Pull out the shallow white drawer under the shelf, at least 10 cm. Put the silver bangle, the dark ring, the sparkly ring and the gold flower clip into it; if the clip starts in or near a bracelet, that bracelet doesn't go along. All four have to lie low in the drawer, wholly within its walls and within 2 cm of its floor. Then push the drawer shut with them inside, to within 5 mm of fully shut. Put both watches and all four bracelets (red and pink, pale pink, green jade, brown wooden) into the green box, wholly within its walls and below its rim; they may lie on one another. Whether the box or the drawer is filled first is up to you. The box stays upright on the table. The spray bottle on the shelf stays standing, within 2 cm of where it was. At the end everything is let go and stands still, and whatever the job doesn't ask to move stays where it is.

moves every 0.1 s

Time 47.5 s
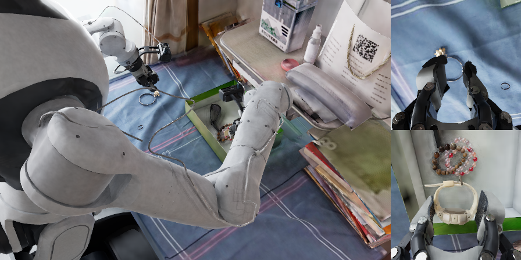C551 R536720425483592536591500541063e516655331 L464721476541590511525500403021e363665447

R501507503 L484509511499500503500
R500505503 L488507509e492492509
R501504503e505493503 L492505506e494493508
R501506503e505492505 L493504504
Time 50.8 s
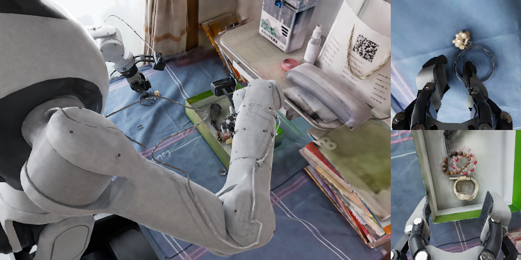C551 R532708422491588547591488539073e520650317 L455737484534594509525500403021e362662451

R505486495505503484473 L500506499
R505485495505503482482 L499505498499501501478
R505488495504503482500 L498504497499501502478
R505489496504503481500 L498503496499500502489
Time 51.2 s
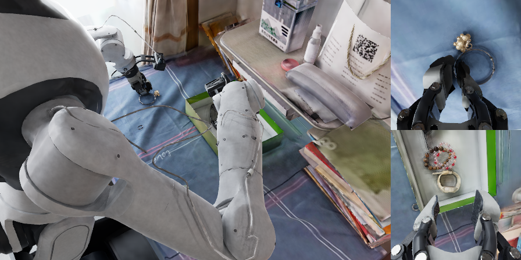C551 R535702421517583553587462532051e519650310 L456737485534594508525500403003e362662451

R506490496504503481500 L498503497
R506491496504503482500 L498503497
R506491496504503482500 L498503497
R506492496504503482500 L498497497
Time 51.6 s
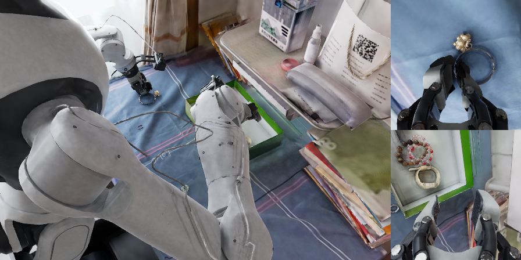C551 R539697420541571557574437525051e517651306 L455737484533594508525499403003e362662451

R506492496503503482500 L498492497
R506492495503503482500 L497478499501500499498
R506492496504503483500 L497467501501500497498
R502497497502502490500 L498475501
